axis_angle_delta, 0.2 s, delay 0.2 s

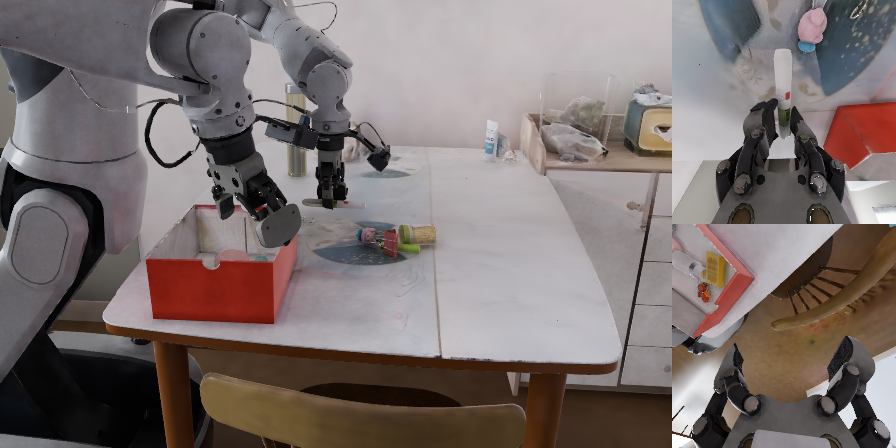R 373 -366 203, 17 20 -97, 76 -64 0, 119. L 405 139 75, 0 0 -100, -5 -100 0, 15. Camera 562 -1132 512, -11 93 -36, 99 11 0

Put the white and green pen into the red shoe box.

right position: 0.0 0.0 0.0; rotation: -0.21 0.97 0.09 0.1; gripper: 12.1
left position: -2.2 -2.6 4.0; rotation: 0.01 -0.03 -1.00 5.9; gripper: 0.0
